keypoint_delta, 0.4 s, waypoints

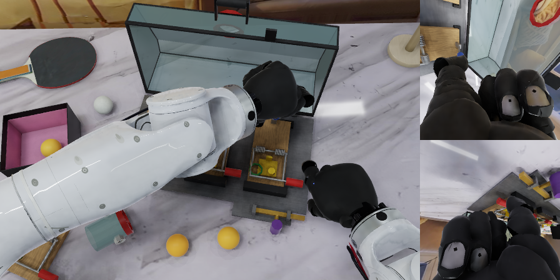R 163 636 241, -26 94 21, -18 17 -97, 29, tips -58 -109 191, -45 -148 201, -50 -116 104, -25 -109 113, -14 -107 107. L 93 557 384, 14 89 43, 77 -37 52, 41, tips -28 111 212, -13 154 213, -23 116 122, -2 109 119, 11 106 111. Camera 698, -3 88 48, 100 4 0

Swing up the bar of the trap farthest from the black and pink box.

R501498502499500496501499505t500500500i500500500m500500500r500500500 L500500500497502498503498502l500500500
